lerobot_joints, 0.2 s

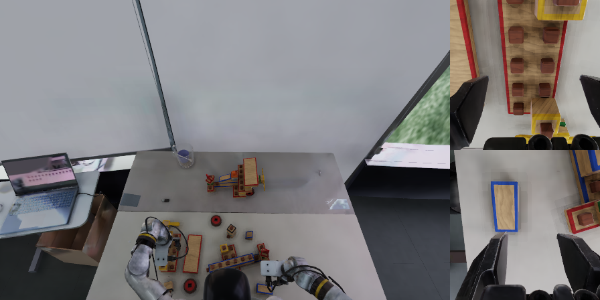R joints -89 -116 102 -49 39 24 47, 147 -179 87, 4 31 -95, 100 -9 1, 40. L joints -89 67 -91 30 52 -78 -22, 275 245 60, 0 0 -100, 3 100 0, 77. Camera -67 -1 1086, 65 -1 -76, -3 -100 -2
{"right_j1.pos": -89.5, "right_j2.pos": -116.0, "right_j3.pos": 101.8, "right_j4.pos": -49.1, "right_j5.pos": 38.5, "right_j6.pos": 24.3, "right_j7.pos": 47.3, "right_grip.pos": 49, "left_j1.pos": -89.2, "left_j2.pos": 66.9, "left_j3.pos": -91.1, "left_j4.pos": 30.4, "left_j5.pos": 51.6, "left_j6.pos": -77.5, "left_j7.pos": -22.5, "left_grip.pos": 95}

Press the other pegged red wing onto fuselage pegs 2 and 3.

{"right_j1.pos": -79.1, "right_j2.pos": -121.7, "right_j3.pos": 122.0, "right_j4.pos": -25.5, "right_j5.pos": 28.6, "right_j6.pos": -20.6, "right_j7.pos": 42.9, "right_grip.pos": 49, "left_j1.pos": -89.6, "left_j2.pos": 67.0, "left_j3.pos": -91.6, "left_j4.pos": 30.3, "left_j5.pos": 51.6, "left_j6.pos": -77.3, "left_j7.pos": -21.7, "left_grip.pos": 95}
